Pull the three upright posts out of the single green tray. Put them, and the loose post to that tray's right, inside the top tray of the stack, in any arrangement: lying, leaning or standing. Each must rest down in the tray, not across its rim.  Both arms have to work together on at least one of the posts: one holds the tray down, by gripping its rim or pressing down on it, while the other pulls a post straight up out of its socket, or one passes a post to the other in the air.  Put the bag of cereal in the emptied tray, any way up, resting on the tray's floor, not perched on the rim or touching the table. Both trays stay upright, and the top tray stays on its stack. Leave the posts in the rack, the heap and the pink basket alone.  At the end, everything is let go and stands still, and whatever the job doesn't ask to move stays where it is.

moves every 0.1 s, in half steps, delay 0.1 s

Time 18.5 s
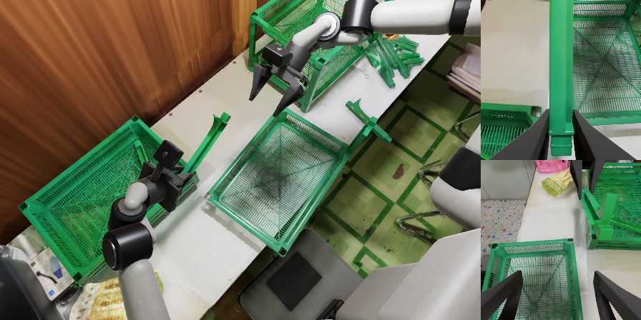C566 R518639343456562435420505559063e615579334 L467663312546565560581497442020e486638203

R570508521519476474500 L436528472487470502490
R570508521520476472500 L439530471487472502490
R570508521520476472500 L436530472487470502490
R569506520520476475500 L435528470487470502490
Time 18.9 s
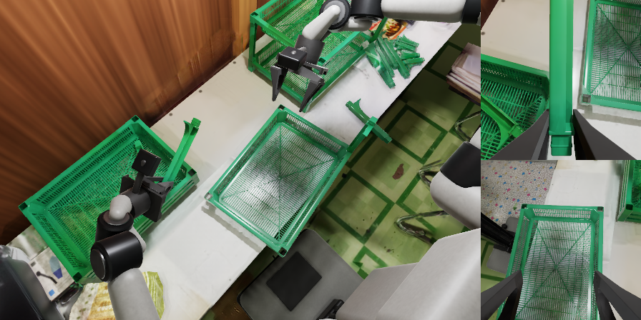C566 R531640346477574437413513547063e616575332 L457667308535570562590493457020e486637202

R569508520520474475500 L435530470487470502490
R570508518519472474500 L432530470486470503490
R570508515519474474500 L432528470487468505490e494490500
R571510514520474472500 L434526472487470505490
